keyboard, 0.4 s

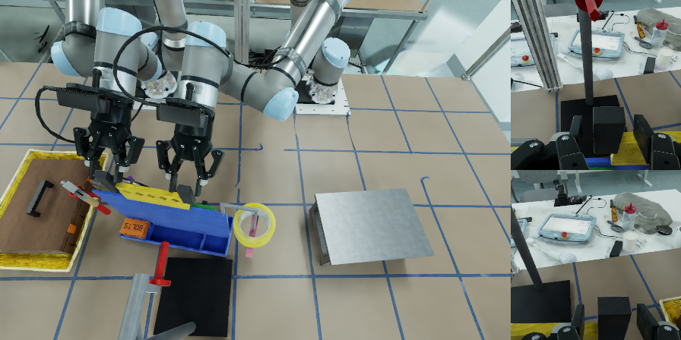R -292 465 234, -14 58 -80, -99 0 17, 51. L -121 464 207, -14 57 -81, -99 0 17, 49. Camera 813, 5 87 49, 100 -5 0

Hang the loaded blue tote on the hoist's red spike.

R> f1 s3 x1 L> a1 f2 s3
